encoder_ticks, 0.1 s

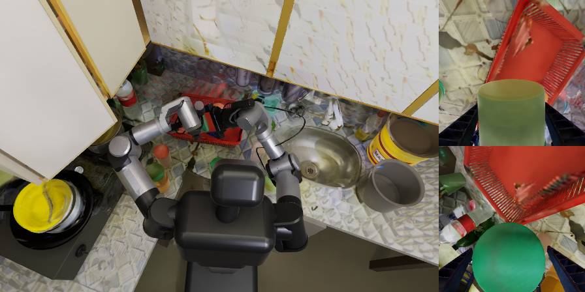R joints -72 -20 19 -85 -63 82 13, 482 114 219, 31 66 -68, -63 -39 -67, 103. L joints -91 64 -55 -103 80 92 -81, 469 161 206, 37 5 -93, 87 32 37, 82. Camera -193 20 1269, 47 1 -88, 5 -100 1
1225,1820,2266,1076,1328,2978,2194,103,1013,2776,1420,876,2962,3098,1126,82

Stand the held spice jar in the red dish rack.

1223,1820,2267,1076,1328,2978,2195,99,1013,2776,1420,876,2962,3098,1126,41
